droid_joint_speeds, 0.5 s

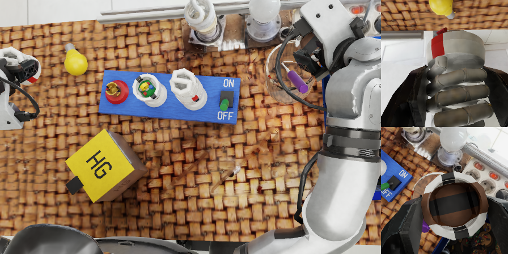R joints -100 -76 76 41 49 45 67, 376 -277 225, 48 35 -81, 60 -80 1, 58. L joints -143 79 -125 14 39 -57 -28, 352 242 220, 56 5 -83, -5 100 3, 52. Camera 145 -202 853, 15 19 -97, 4 -98 -18

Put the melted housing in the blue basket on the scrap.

[0.29, -0.18, -0.06, -0.02, 0.21, 0.01, -0.30, 0.43, 0.00, 0.00, 0.00, 0.00, 0.00, 0.00, 0.00, 0.49]
